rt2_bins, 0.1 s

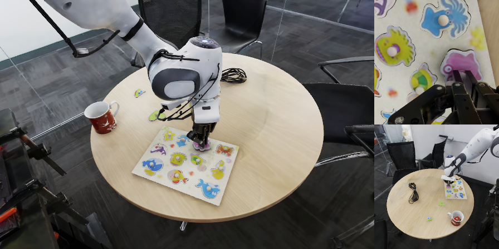R 627 -164 32, -7 2 -100, 99 11 -6, 12. Camera 341 -493 589, 39 56 -73, 75 -65 -9

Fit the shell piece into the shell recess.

0 128 128 126 128 128 128 254
